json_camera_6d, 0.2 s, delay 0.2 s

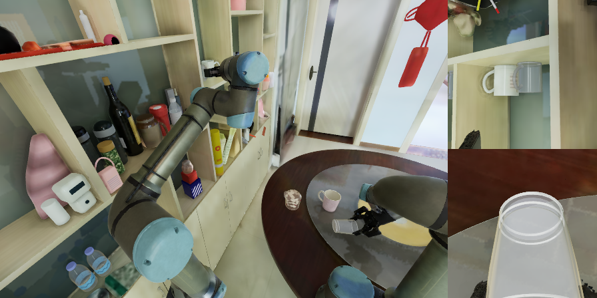R 636 385 937, -59 61 53, 16 -55 82, 67. L -13 -305 739, -29 -35 89, -95 23 -21, 87. Camera 977, -9 -83 -55
{"right": {"position": [0.636, 0.385, 0.937], "rotation": [-0.792, -0.567, -0.227, 0.163, -0.555, 0.816], "gripper": 0.067}, "left": {"position": [-0.013, -0.305, 0.739], "rotation": [0.133, 0.908, 0.396, -0.949, 0.232, -0.214], "gripper": 0.087}}

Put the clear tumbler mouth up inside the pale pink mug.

{"right": {"position": [0.630, 0.350, 0.938], "rotation": [-0.892, -0.318, -0.322, -0.032, -0.666, 0.746], "gripper": 0.027}, "left": {"position": [-0.013, -0.305, 0.739], "rotation": [0.133, 0.909, 0.396, -0.949, 0.232, -0.214], "gripper": 0.088}}
